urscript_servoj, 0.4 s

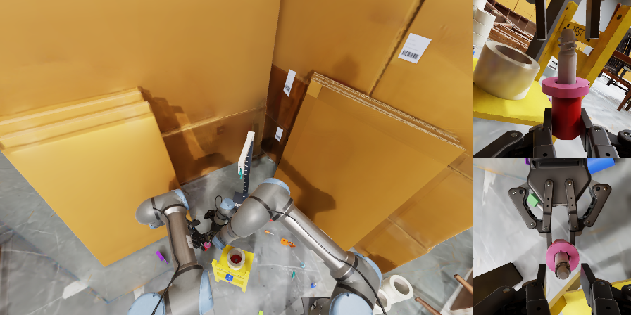R joints -40 -162 -88 -14 119 5, 427 197 320, -31 38 -87, 64 -59 -49, 35. L joints -66 -187 -60 -109 67 -211, 402 231 244, -69 -72 -7, -66 58 48, 27. Camera -73 52 1576, 70 -1 -72, 0 -100 2
servoj([-0.6894, -2.8230, -1.5347, -0.2513, 2.0796, 0.0854]) # right
rq_move(153) # right
servoj([-1.1539, -3.2647, -1.0479, -1.9004, 1.1770, -3.6871]) # left
rq_move(178) # left

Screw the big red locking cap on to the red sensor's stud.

servoj([-0.7930, -2.7733, -1.5922, -0.2640, 2.0204, 0.1200]) # right
servoj([-1.0539, -3.4251, -1.0719, -1.6953, 0.9644, -3.4689]) # left
rq_move(255) # left
